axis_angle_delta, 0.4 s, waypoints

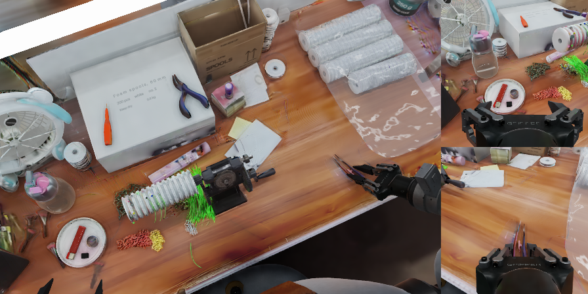R 260 -371 12, 64 30 -70, 42 -91 0, 25. L 274 319 116, 69 -32 -64, -42 -91 0, 101. Camera 118 60 1018, 32 -14 -94, -40 -92 0

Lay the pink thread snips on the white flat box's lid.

right position: -0.2 0.0 5.0; rotation: -0.02 1.00 -0.05 0.4; gripper: 0.0
left position: 0.0 0.0 0.0; gripper: 10.1
